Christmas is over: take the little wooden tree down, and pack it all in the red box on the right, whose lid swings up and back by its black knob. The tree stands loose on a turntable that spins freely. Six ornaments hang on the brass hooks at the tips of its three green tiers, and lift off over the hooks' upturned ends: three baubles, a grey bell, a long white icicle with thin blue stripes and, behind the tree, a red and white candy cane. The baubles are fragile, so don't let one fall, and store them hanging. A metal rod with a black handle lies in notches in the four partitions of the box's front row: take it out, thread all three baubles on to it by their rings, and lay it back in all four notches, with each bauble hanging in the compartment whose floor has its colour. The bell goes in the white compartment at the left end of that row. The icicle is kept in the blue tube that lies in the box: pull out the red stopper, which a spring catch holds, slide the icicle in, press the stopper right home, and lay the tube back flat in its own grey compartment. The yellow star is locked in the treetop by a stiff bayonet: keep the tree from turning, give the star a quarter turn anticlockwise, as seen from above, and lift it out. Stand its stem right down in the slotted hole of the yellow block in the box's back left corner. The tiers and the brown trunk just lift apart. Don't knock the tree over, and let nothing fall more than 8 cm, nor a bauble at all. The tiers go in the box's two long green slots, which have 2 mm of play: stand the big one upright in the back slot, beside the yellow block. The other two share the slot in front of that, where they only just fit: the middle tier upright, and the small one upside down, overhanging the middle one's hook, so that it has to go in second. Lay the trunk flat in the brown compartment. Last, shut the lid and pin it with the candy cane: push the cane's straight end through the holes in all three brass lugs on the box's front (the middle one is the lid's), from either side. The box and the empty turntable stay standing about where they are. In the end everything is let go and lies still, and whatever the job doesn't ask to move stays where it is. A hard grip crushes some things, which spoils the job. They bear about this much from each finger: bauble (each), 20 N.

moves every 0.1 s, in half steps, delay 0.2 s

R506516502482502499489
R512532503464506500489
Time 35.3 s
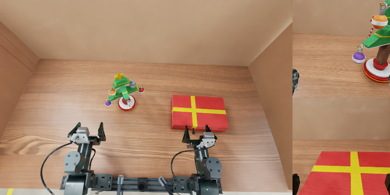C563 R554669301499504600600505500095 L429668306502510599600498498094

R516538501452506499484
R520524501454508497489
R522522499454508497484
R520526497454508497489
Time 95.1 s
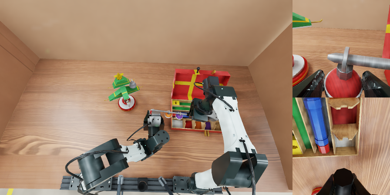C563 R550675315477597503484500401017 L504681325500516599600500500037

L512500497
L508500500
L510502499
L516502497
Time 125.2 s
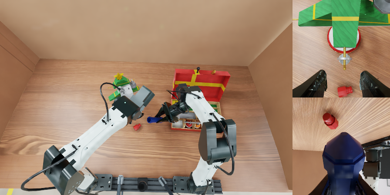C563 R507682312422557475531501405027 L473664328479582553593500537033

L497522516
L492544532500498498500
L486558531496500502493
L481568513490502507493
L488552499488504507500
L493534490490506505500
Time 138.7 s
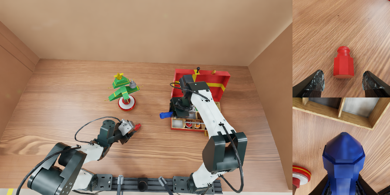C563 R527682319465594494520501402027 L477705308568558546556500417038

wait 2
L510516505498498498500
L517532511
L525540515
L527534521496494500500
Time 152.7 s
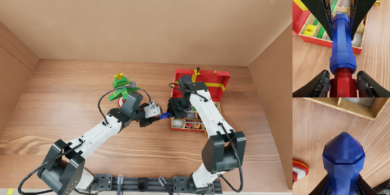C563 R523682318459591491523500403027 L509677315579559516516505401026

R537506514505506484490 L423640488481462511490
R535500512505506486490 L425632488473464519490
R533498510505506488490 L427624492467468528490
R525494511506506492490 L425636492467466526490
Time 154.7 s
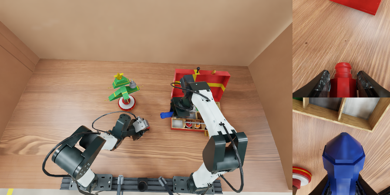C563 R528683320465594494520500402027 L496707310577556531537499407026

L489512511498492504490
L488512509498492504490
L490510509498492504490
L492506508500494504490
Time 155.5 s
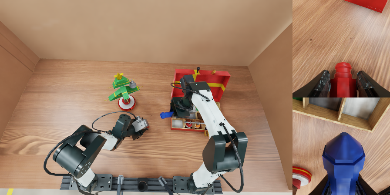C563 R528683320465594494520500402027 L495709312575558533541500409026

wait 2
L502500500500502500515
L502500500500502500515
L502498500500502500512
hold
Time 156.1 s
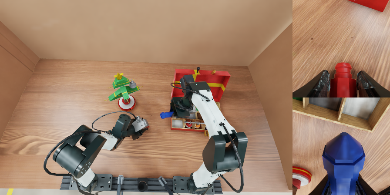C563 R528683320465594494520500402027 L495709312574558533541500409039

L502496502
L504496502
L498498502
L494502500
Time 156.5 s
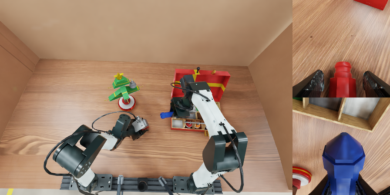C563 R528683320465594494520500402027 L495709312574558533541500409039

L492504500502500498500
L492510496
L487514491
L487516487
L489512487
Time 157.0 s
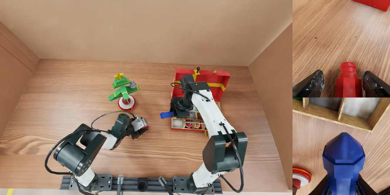C563 R528683320465594494520500402027 L494710313575557534542501409039

L495506488
L495506490
L495506490
L495506488
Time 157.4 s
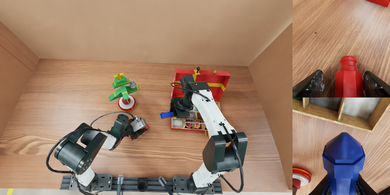C563 R528683320465594494520500402027 L493710312575557534541500409039

L497504490
L500502496
hold
hold
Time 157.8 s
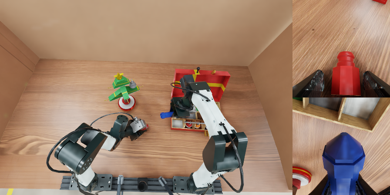C563 R528683320465594494520500402027 L492711311575558533541500409039

L500500498500500500460
L500500498500500500460
L500500500500500500474
L500500500500500500474
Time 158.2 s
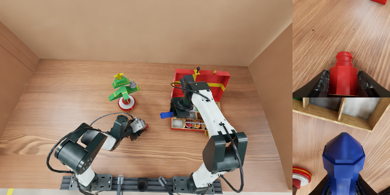C563 R528683320465594494520500402027 L492711311575557534541500409026

L500500500500500500474
L504466502498502502490
L508430504498506506490
L525382511501518510490
L546340530511530509490
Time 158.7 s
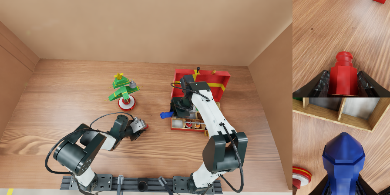C563 R528683320465594494520500402027 L491711308572563528541495409026

L560314543520536505490
L560316541522538505490
L560364531520530503490
L565404524520524497490
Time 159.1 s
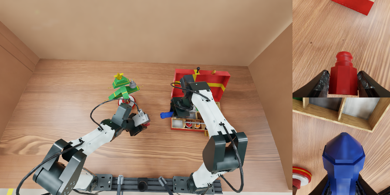C563 R528683320465594494520500402027 L495691312567572515529492405026

L561448515512514497490
L553480511506508500490
L545492510
L539488512
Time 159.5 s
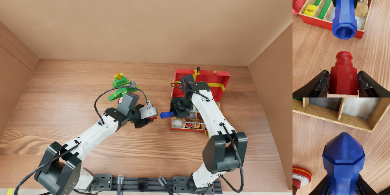C563 R528683320465594494520500402027 L504681314569571512519499402026

L529480514
L521476515506496496490
L515476513504496496490
L515476511
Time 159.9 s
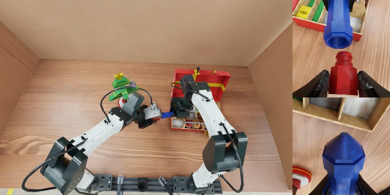C563 R528683320465594494520500402027 L507683314569572511518499402026

L515478511
L515478511
L510482507
L506492504
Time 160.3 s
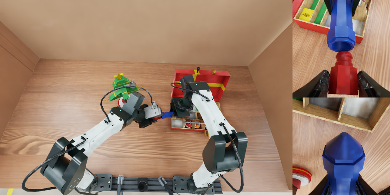C563 R528683320465594494520500402027 L508681315570571513519500402026

hold
hold
hold
hold
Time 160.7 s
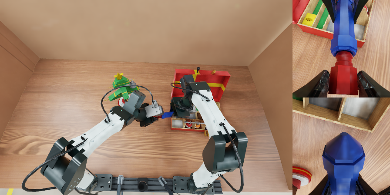C563 R528683320465594494520500402027 L509680316570570514519500402026

hold
L506502500502498500490
L514504501502496498490
R492498496498498502490 L518500503
R484494495498498506490 L520498501502500496490
R480492493498496508490 L520494503502502494490
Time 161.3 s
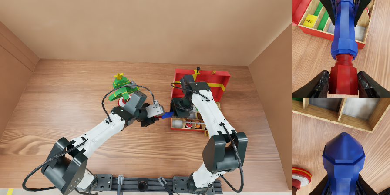C563 R528683320466594494520500402027 L510680316570570515520501402026

R476492493499498510490 L522490503504504494490
R470488492497496512490 L526486501504504492490
R463486488497496516490 L530482502505506490490
R468486492497496516490 L526482501505506490490
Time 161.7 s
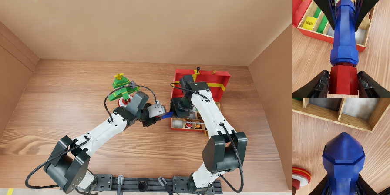C563 R527683319466594493520500402027 L512680317570570515520501402026

R466486492497496516490 L524482501506506492490
R472488494497498514490 L516484501504504494490
R478490495499498512490 L512488501504502494490
R482492497499500510490 L510490503504502496490
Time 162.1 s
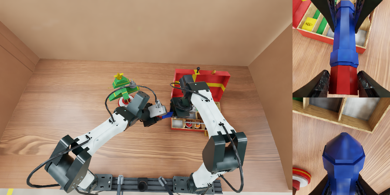C563 R528683320467594494520500402027 L513681317570570515521500402026

R488494499498500508490 L506492504502500498490
R488494499498500508490 L506492504
R494496500498500506490 L502494504
R500498502498502504490 L498498504500500500490
R502498502500502502490 L496498504
L496498504
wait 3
L500498502502500500516
L500498500502500500516
L474478495502500500514
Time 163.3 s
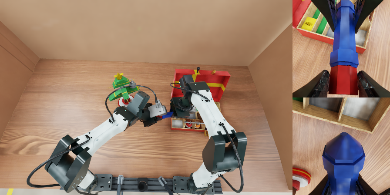C563 R528683320467594494520500402027 L513681317570570515521500402027

L447458489
R545516514500514494490 L407438477504500494500
R592532527501528486490 L380420470511500485500
R628546535501538478490 L359434458511500483500
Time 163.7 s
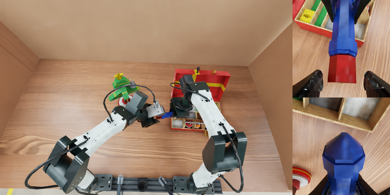C563 R528683320466594494519501402027 L506678316568572515523498403041

R638554535496542472490 L357452450507504484500
R612562526495534474490 L355464456505506482500
R585572515491526478490 L360464468509508479500
R552570503491516484490 L363466481513510479490
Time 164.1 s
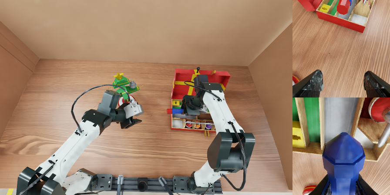C563 R548688327474596504498504400027 L480667312571567521529498404041

R532566498491508490490 L367466493519512479490
R520546495492506492490 L373458527529514478489
R514532493492504494490 L377460553535516478494
R512524495494504494490 L384472578535514480500
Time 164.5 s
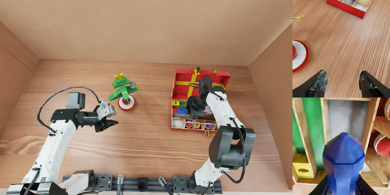C563 R553695328478597505493503400027 L454664311576562521534489407029

R512522497494502494490 L391482596537512482500
R512520497494502494490 L412494615535508484500
R512520497494504494490 L431504628531504482500
R510516497494502496490 L481516631523502481500
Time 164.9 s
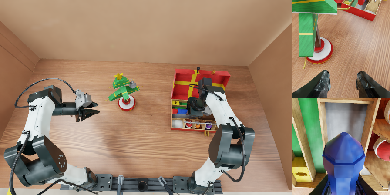C563 R553696328478597504493503400027 L434662326582552524531495405026

R508510498 L521524633517498477500
R504504500 L565530623509496473500
L600530607496494468500
L600528579482492467500
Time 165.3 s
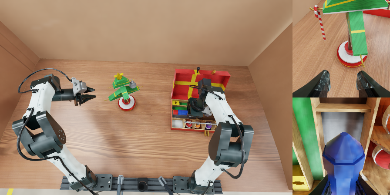C563 R555698327480598502492500400027 L432668351584544531529512405026

L591534547468492466500
L565542524460492470500
L547544511463492474500
L526534499469494482500
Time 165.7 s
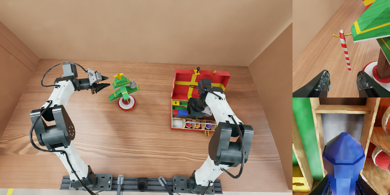C563 R555699327480598501492500400027 L447670366588534534530515406026

R498498504 L515526487473496485500
R498498504 L509522483479500489500
R498498504 L507522484485500491500
R498496504 L507522484488502493500
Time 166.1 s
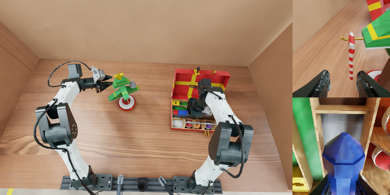C563 R555699327480598501492500400027 L449672368588533535535506406026

R498496504 L507522484488502493500
R500496504 L505516488492502494500
R500496504 L505512490494502496500
R498498502 L504506494
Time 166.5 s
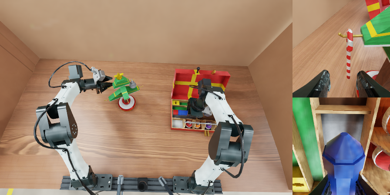C563 R555699327480598502492500400027 L449674367589532533535502406026

L502502496
L502502498
hold
hold
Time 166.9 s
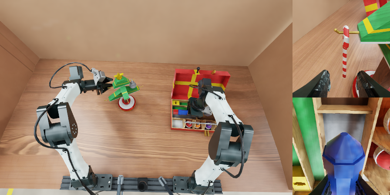C563 R555698328480598502492500400027 L450674366589531532534500406026

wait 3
R502512498 L518506505
R502522498500502498490 L533510510
R500528496 L541512512
R499528486 L525510509494498498500
R499536482492500500490 L513510509492494500491
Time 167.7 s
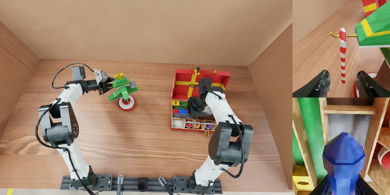C563 R555699329480598505492503400027 L455675367590530531532503405026

R499538484494500500490 L511510511494494500491
R499540482494500500490 L509508514496494502500
R499538480492500500490 L509508512496496502500
R499530482494500500490 L509508510
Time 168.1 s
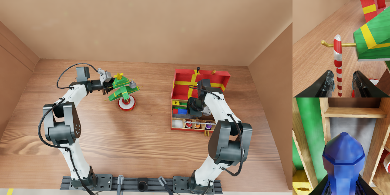C563 R555702329480598505491503400027 L457676367590530531532500405018

R499530482 L503504510
R499530482494500500490 L499500510
R499532482494500500490 L497500510
R499526482494500500490 L497500510
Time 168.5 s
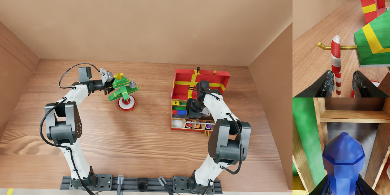C563 R555705329480598505491503400027 L459677367591530530532499405018

R499522480494500500490 L497500510
R499518482494500500490 L497500510
R499516482494500500490 L496500508
R499516484494500500490 L498498506
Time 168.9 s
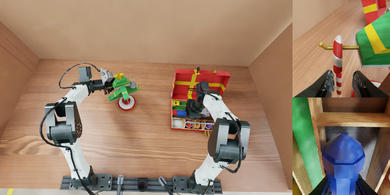C563 R555706329480598504491503400027 L459677368590531531532499405018

R499516484494500500490 L498498504
R499514486 L498496502
R499508490 L500496502
R502504496 L500496502
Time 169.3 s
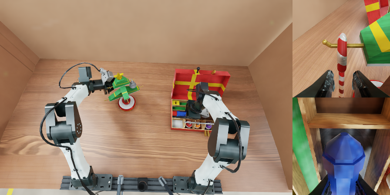C563 R554708328480598502491501400027 L459678368590531531533499406018

L500496502
L500496502
L500496502
L500496502
L500496502
L496496502
L494494504502502500500
R500500500500498498514 L494494504502502500482
L496496502502502500482
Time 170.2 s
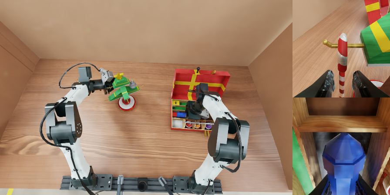C563 R555708327480598502491500400027 L459678369590532531533499406018

hold
R500500498498500500492
R500500498498500500492
R500500498500498500495
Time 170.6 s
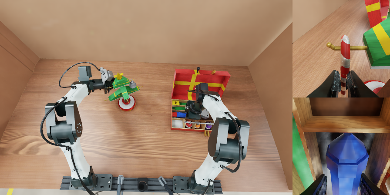C563 R555708328480598503491501400035 L459677369590532531533499406005

hold
hold
hold
R498462500 L498492500
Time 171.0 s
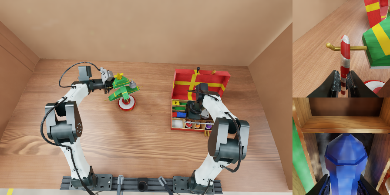C563 R555708328480598503491501400031 L459677369590532531532500405005

R494426498 L498486500
R487402511510490497500 L498480502
R479390521520484497500 L496476502
R462398532538462494500 L498480502
